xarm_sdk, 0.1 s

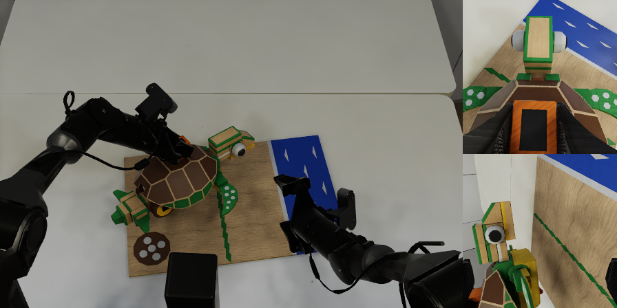R 325 -105 127, 75 47 -47, -45 -17 -88, 98. L 405 100 189, 32 -60 -73, -76 -62 19, 28. Camera -239 -34 1082, 58 3 -82, 6 -100 0
right.set_servo_cartesian([324.8, -105.2, 127.5, -118.2, 4.8, -60.3])
right.set_gripper_position(840)
left.set_servo_cartesian([404.6, 100.1, 188.6, 165.7, -41.1, -41.0])
left.set_gripper_position(238)

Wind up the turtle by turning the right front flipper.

right.set_servo_cartesian([311.9, -74.4, 138.0, -107.7, 1.9, -53.6])
right.set_gripper_position(849)
left.set_servo_cartesian([408.0, 102.4, 207.3, 166.0, -43.6, -39.8])
left.set_gripper_position(0)
